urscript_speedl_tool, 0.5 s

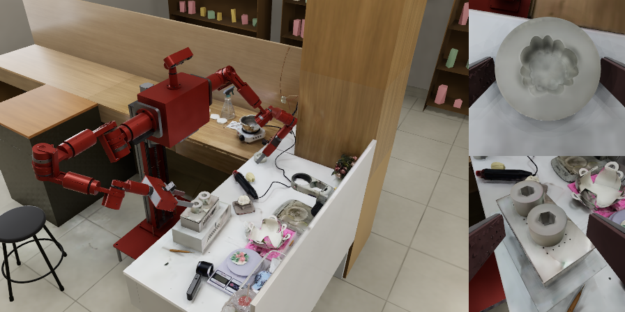R -194 1077 1271, 69 59 42, 51 1 -86, 70. L 145 1279 1863, -48 85 22, 41 0 91, 88. Camera 1299, 0 56 83, 100 0 0

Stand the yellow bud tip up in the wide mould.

speedl(in_tool([0.000, 0.000, 0.000, 0.00, 0.00, 0.00]), a=5) # right
rq_move(64) # right
speedl(in_tool([0.013, 0.000, -0.031, 0.00, 0.00, 0.00]), a=5) # left
rq_move(16) # left
